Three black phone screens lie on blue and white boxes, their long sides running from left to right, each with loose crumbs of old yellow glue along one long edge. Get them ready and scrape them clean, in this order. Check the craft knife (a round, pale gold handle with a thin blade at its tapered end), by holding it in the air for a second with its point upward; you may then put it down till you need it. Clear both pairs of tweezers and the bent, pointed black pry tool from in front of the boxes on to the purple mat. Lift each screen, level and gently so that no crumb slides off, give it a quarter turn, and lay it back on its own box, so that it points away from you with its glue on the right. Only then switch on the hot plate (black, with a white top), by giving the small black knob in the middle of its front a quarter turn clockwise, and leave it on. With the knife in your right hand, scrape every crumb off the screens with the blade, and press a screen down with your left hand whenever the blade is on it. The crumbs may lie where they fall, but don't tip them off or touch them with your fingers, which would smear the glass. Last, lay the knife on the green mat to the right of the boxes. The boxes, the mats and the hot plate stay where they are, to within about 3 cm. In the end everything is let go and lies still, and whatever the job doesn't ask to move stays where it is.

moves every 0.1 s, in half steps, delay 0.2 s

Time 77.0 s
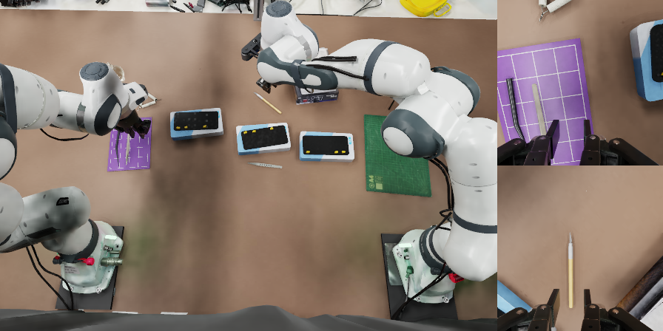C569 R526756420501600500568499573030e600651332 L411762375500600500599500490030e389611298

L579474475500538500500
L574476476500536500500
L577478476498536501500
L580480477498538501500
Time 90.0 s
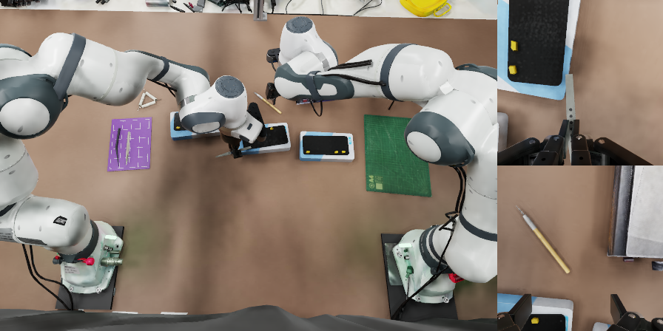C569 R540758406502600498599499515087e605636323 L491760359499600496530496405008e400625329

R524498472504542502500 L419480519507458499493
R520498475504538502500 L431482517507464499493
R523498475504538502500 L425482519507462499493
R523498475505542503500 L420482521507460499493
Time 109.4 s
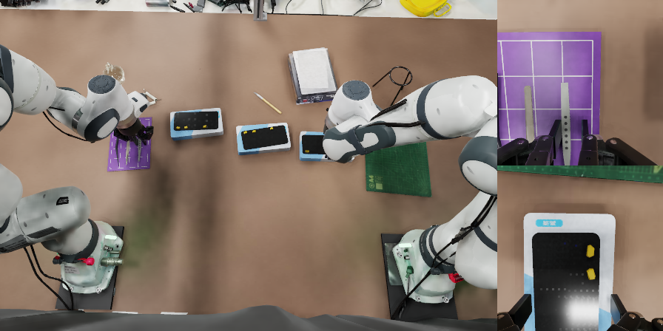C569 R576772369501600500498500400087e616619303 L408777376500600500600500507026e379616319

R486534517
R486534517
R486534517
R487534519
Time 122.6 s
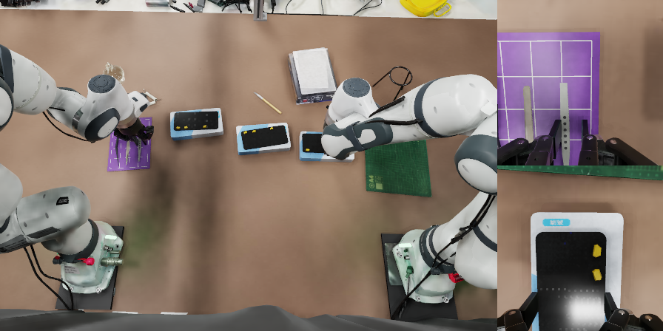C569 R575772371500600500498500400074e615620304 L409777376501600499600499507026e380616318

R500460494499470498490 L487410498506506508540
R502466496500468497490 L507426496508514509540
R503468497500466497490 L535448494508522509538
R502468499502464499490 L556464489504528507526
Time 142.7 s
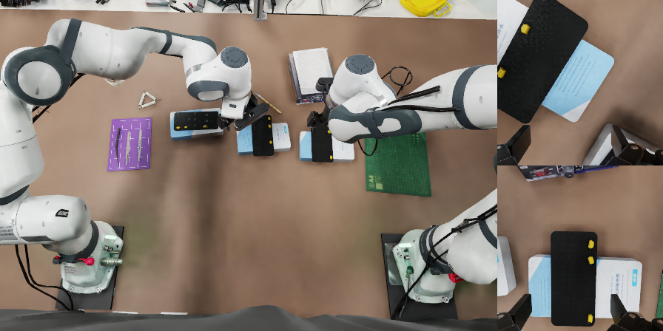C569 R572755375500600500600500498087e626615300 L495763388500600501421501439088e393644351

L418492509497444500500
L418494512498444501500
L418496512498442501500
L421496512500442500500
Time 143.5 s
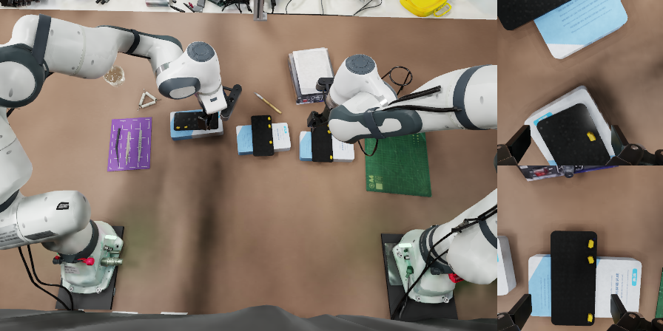C569 R572755375500600500600500498087e626615300 L473764392500600500465500406088e384635344

L428502514500448500500
L447498511500458500500
L464504507500470500500
L478510505502478499500
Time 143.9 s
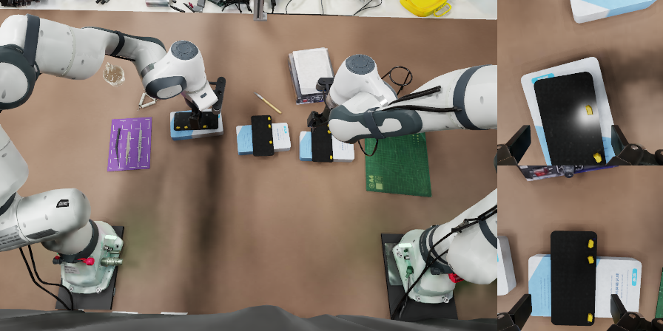C569 R572755375500600500600500498087e626615300 L462766395499600500490500401088e381632342

L487514503500484497500
L490516503500488497500
L494514505502490499500
L498510507502492499500
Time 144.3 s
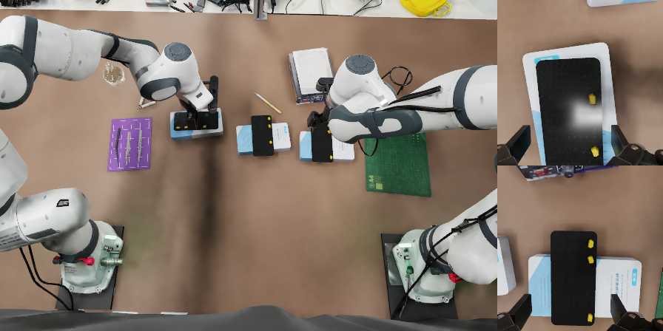C569 R572755375500600500600500498087e626615300 L458768395500600500500500400088e380631341

L504510507502494499500
L506514508
L508518509
L508516509
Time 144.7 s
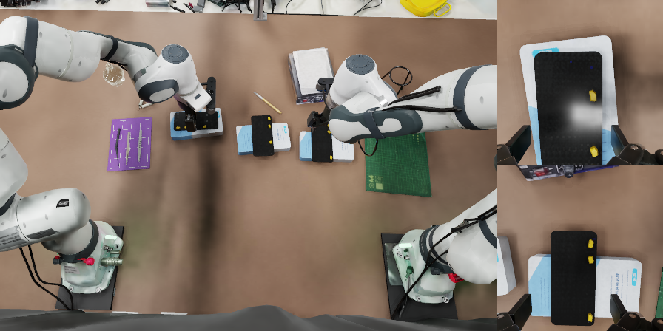C569 R572755375500600500600500498087e626615300 L456770395500600499502499400088e380631341

L508512509
L509508511
L509506511
L509506511
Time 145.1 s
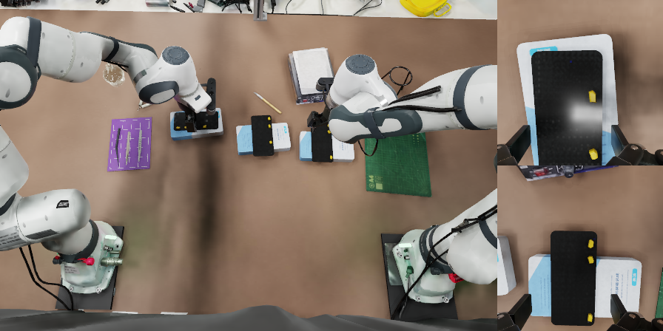C569 R572755375500600500600500498087e626615300 L456772394500600499503499400088e381632342

L509506511
L508506509
L505502509
L505500509
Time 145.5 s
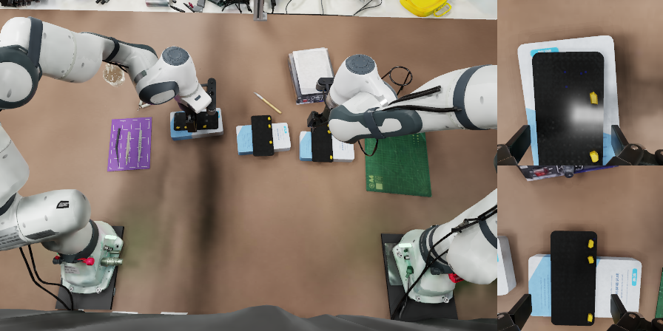C569 R572755375500600500600500498087e626615300 L457772395500600500503500400088e381632342

L504498507
L502500506
hold
hold
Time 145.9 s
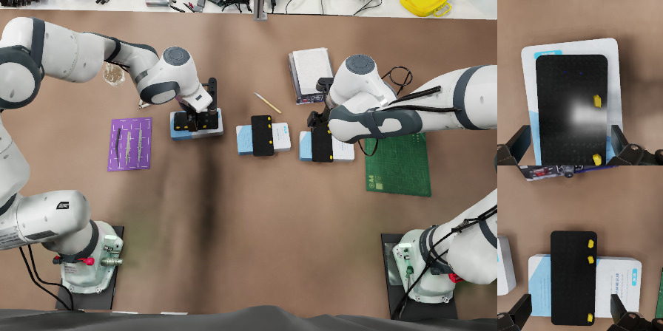C569 R572755375500600500600500498087e626615300 L457772396501600500503500400088e382632342

hold
hold
hold
hold
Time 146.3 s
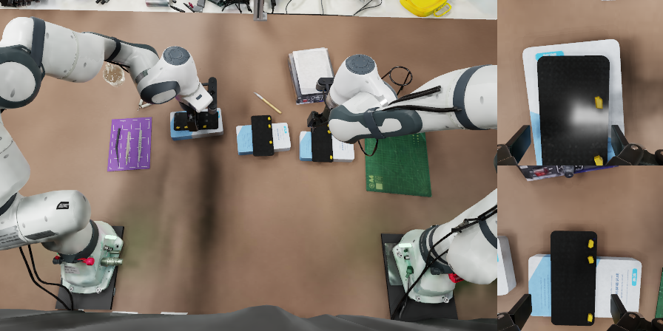C569 R572755375500600500600500498087e626615300 L457773396501600500504500400088e382632342

hold
L504500499
L509502498500498503500
L509502498
L507504499
L504508499
L500510500
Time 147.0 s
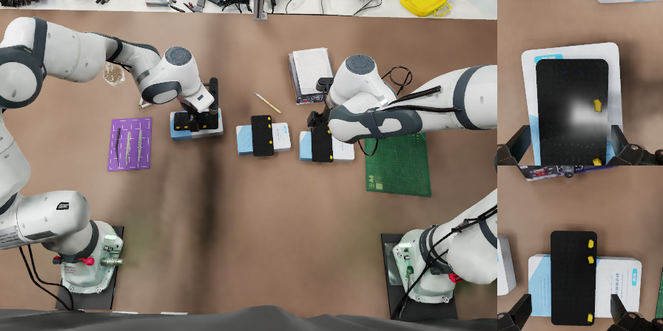C569 R572755375500600500600500498087e626615300 L458773396500600500504500400088e382633343

L498512501
L500512500
L501510502
L503510500
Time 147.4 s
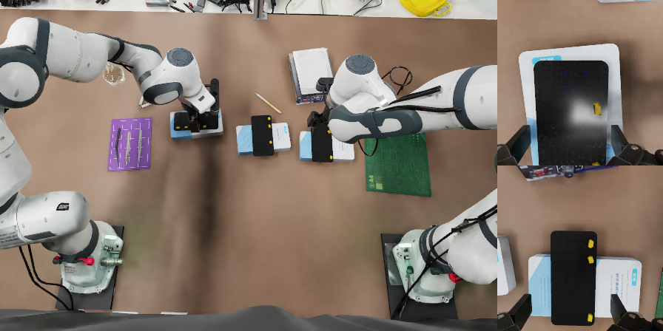C569 R572755375500600500600500498087e626615300 L458774395500600500504500400088e383633343

L503510500
L500500500
hold
hold
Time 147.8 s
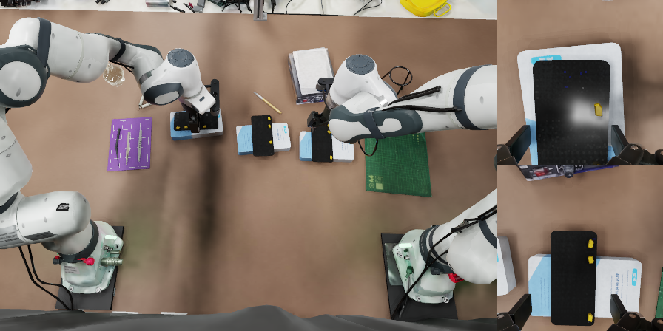C569 R572755375500600500600500498087e626615300 L459775396499600500504500400088e383634344

hold
L500498500500500500494
L500496500500500500494
L500496500500500500489
L498498494498500501495
L496500493498500501485
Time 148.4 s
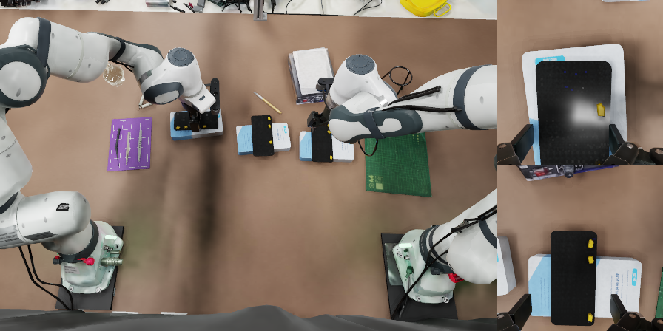C569 R572755375500600500600500498087e626615300 L459774396500600501504501400083e383634344

L495496491497500500489
L494496490497500500489
L500500500500500500492
L500500500500500500492
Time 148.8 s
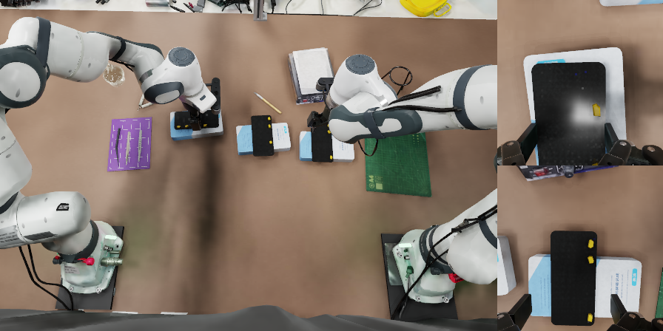C569 R572755375500600500600500498087e626615300 L459773397500600501504501400075e383633343

L500500500500500500492
hold
L500488500
L500476500
L500462500
L499448498
L496444495498492501490
L491444492498484501490
L488456492498472501490
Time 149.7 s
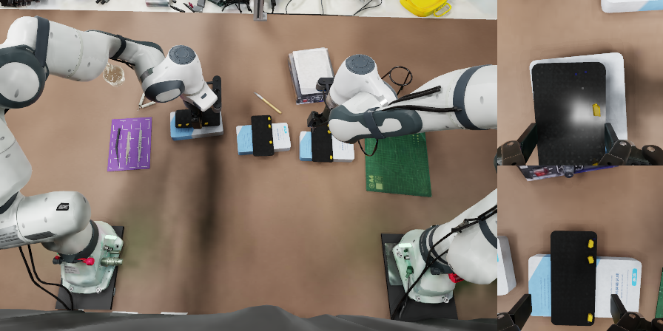C569 R572755375500600500600500498087e626615300 L461770398500600502505502400075e383633343

L488468489498462501490
L489478483498454501490
L490482482497448503490
L490486479497444503490
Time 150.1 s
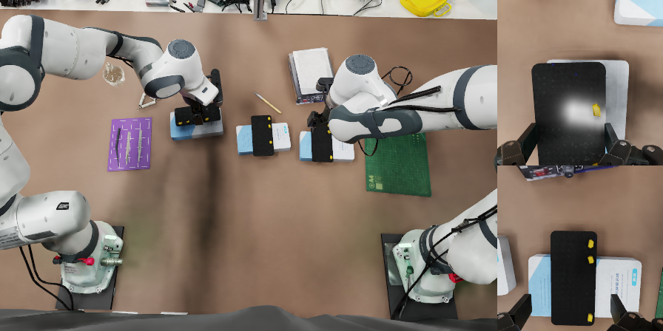C569 R572755375500600500600500498087e626615300 L461767399500600502520502402075e383631341

L490486482497444503490
R496502511502496493460 L490484485500442503490
R493504522505492485460 L491482487500442503490
R488506542511484470460 L492480488500442503490
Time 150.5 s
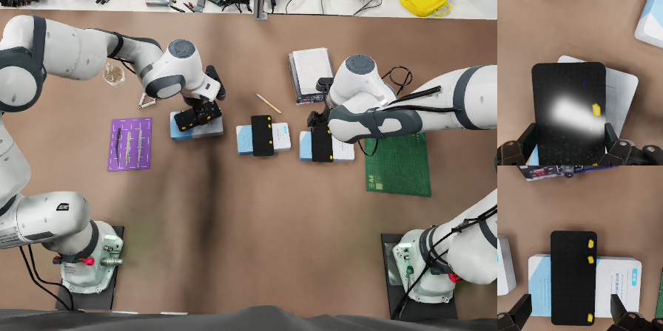C569 R572755375500600500600500498087e626615300 L461767398500600501543500410075e385630340

R481510561516478460470 L494480490501442502490
R473520573518478453485 L494480490501442502490
R468530583521476451494 L495480491500442500490
R469536590523476449500 L495482491500442500490
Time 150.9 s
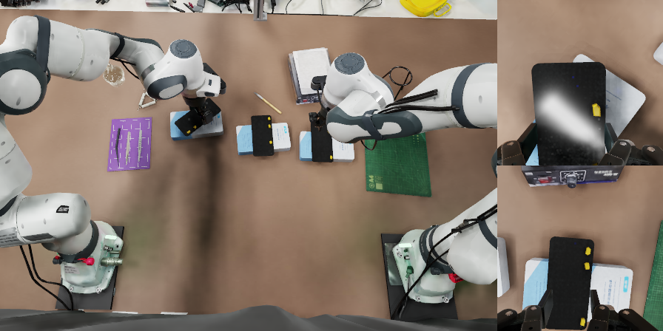C569 R572753378510599504599490507043e624616301 L461767397499600500567501426075e387630339

R471536596524476448500 L495482491502442499490
R472534597524476448500 L496482493502442499490
R472530597526476447500 L498482491502442499490
R472526597527474448500 L497482490500442500490
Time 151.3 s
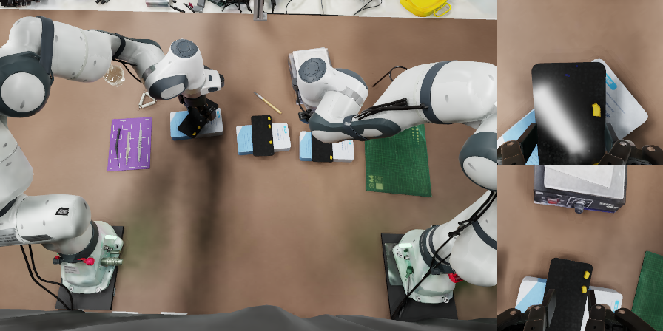C569 R569754387530594515593468518039e615621306 L461767397498600500586501449075e389629338

R470526597527474448500 L497482490500442500490
R470524597528474450500 L495482491502444499490
R471524596529474451500 L496480493502448499490
R480532588526478460500 L498488494502458499490
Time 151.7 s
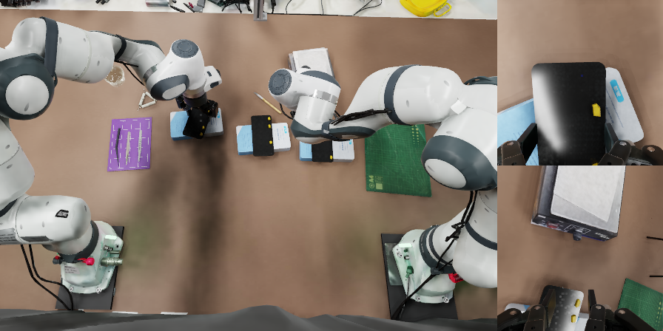C569 R566756397548583527580446526039e603629310 L462767397498600499597501475075e391628337

R490540577522482468500 L498496494502468499490
R500544565519488479500 L500506497500478497490
R508544556515492484500 L502514499499486498490
R505532546515494490500 L503514497499492498490
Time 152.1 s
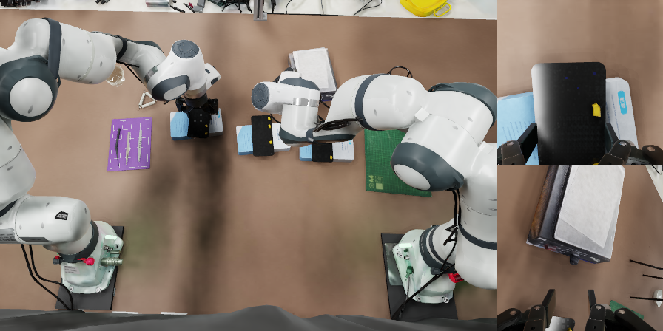C569 R565760405557573538567432529039e594637313 L462768397498600500600502494075e392628336

R497522537513496494500 L506518498497494497490
R490514532512494495500 L508522501
R488512529512494495500 L508516501
R488512529512494495500 L508514503
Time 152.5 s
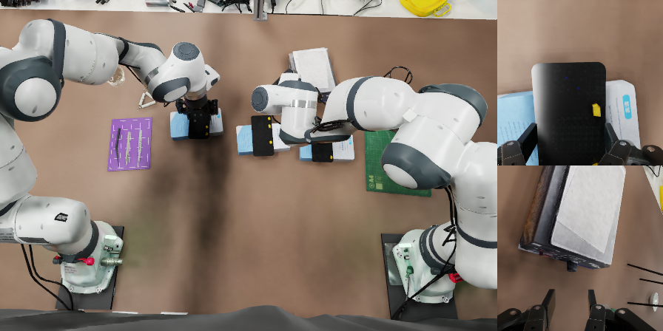C569 R567763408560570539564429529039e592641314 L461770397498600500600502498075e393629337

R489514528512494495500 L508512503
R491514523510496497500 L507512505
R492512515507498496500 L505512503
R494506508 L500508500
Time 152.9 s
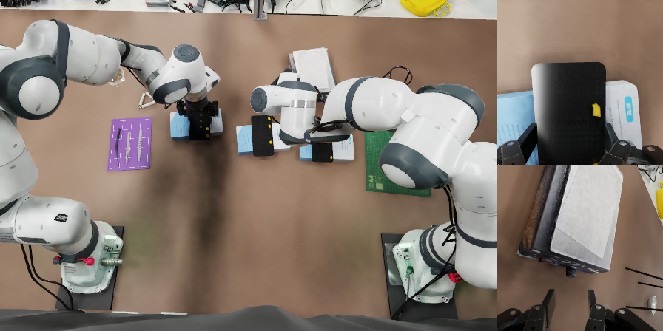C569 R566764410560568542563427527039e591642315 L462773397498600499600502499075e394630338

R495500504 L496504495
R500496500 L495504494
R503494497 L495504494
R506494498 L495504494
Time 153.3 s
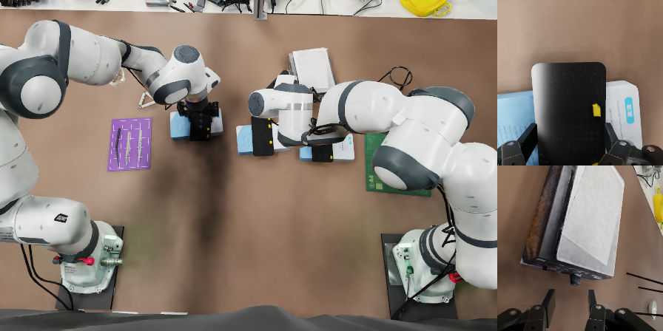C569 R565765412561566544562426526039e589645315 L462773397499600498600501499075e394631339

R505494496 L495504494502500499514
R503496495 L495504494502500499514
R503496495 L494504492503500500514
R503496495 L495502494501500502506
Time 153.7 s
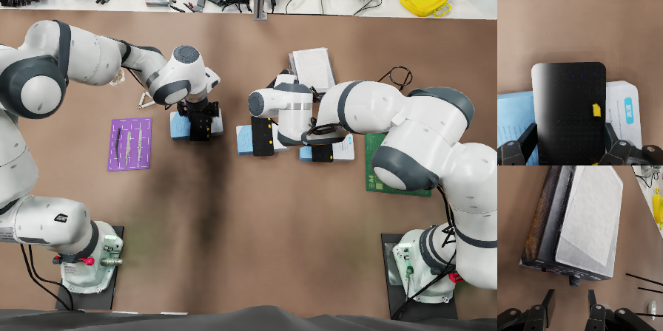C569 R565765412561566544562426526039e589645315 L462773397499600499600501499078e394631339

R503496495 L497496497
R503496495 L498492501
R503496495 L498492501
R503496495 L497492503
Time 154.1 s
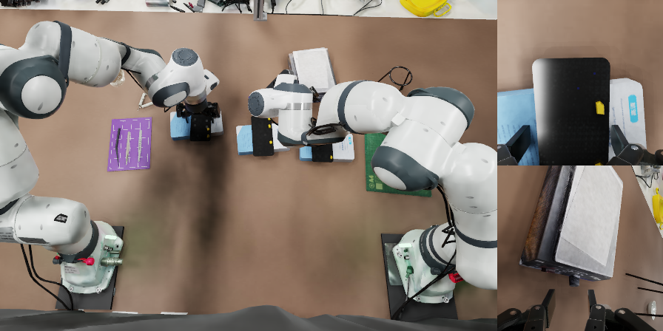C569 R565765412561566544562426526039e589645315 L461775395499600499600501499088e394631339

R502496496 L497492503
R500498494 L497494503
R500500494 L496494501
R502502493 L496496501
